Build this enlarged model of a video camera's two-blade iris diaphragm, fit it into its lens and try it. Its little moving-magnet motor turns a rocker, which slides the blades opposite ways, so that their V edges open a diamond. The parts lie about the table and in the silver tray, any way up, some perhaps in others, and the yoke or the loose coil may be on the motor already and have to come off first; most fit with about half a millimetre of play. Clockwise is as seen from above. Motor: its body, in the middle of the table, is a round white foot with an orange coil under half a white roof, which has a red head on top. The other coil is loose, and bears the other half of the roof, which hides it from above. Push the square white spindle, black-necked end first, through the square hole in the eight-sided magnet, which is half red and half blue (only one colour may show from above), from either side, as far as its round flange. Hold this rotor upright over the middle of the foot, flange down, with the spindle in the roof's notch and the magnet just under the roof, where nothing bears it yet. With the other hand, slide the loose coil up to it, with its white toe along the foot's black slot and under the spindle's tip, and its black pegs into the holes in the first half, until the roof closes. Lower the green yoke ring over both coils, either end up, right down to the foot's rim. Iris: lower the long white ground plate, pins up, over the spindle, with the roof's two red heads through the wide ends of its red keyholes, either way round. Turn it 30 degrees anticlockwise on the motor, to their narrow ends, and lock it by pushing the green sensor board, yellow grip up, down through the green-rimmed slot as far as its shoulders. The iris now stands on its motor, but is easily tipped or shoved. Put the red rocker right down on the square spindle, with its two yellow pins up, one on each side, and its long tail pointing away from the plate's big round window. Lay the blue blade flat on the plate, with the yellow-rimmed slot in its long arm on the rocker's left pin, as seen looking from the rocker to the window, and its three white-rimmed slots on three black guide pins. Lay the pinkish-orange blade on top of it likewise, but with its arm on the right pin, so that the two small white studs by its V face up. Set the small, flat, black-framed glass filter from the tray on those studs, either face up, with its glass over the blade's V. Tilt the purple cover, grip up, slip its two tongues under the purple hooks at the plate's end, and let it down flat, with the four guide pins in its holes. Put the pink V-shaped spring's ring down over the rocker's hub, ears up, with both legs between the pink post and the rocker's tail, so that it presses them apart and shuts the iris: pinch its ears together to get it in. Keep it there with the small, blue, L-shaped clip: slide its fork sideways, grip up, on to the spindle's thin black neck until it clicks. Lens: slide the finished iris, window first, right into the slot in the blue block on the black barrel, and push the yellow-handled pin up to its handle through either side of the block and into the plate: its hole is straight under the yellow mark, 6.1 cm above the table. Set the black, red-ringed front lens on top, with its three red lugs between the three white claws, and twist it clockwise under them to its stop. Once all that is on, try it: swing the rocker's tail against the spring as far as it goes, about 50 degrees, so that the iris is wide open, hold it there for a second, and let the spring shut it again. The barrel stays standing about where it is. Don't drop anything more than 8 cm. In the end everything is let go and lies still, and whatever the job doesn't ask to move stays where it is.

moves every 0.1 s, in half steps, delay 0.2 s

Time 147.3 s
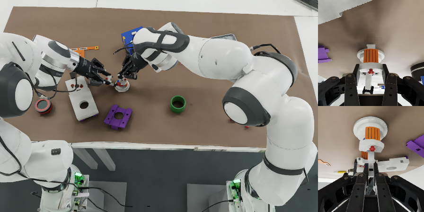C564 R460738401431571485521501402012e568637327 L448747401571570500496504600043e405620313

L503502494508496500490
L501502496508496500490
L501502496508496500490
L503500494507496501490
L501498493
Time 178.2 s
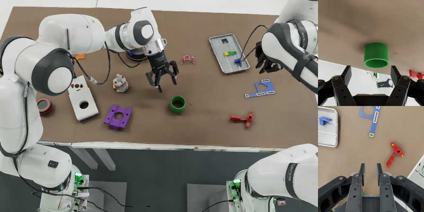C564 R603701387500600501539501408024e621622268 L516740385536573441585502553073e422637343

L530512496499502493500
L528512494499502493500
L527512493499502493500
L525514492499502493500
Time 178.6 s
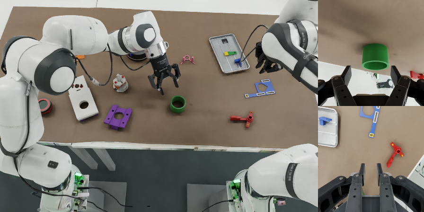C564 R603701387500600501539501408024e621622268 L518743383536572440585502553073e423638344

L525514492499502493500
L523510494499500493500
L518508496499500493500
L516504499499500493500
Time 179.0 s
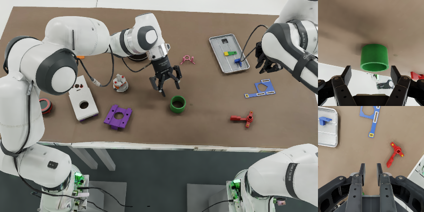C564 R603701387500600501539501408024e621622268 L519744382535572440585502553073e424639344

L514502497499502493500
L514502497499502493500
L513502499499502493500
L511502500500502494500
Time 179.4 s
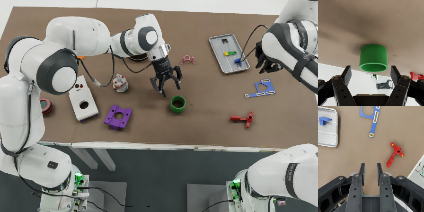C564 R603701387500600501539501408024e621622268 L520745382536572440585502553073e424639345

L508502500
L507502501
L504500501
L503498503
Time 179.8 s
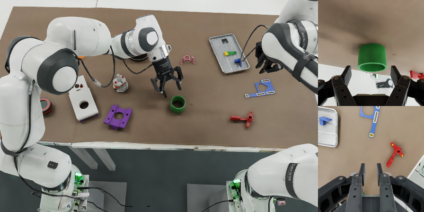C564 R603701387500600501539501408024e621622268 L521745381537571440585500552073e425639345

L501498504
L500498503
hold
hold
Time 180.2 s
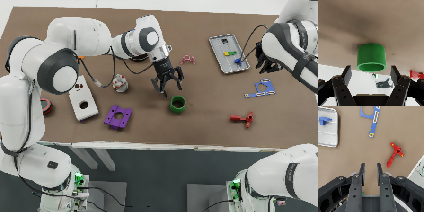C564 R603701387500600501539501408024e621622268 L522745382537571440585499552073e425640345

hold
L504510490499502499515
L510520482499502499515
L517528475499504499514
L518534470
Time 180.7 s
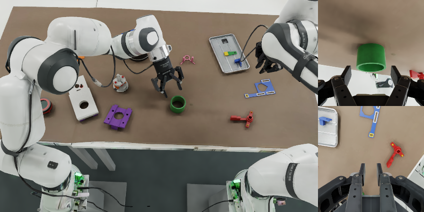C564 R603701387500600501539501408024e621622268 L522745381537570440585499552079e425640345

L518534470
L514532472
L510528473
L506526475
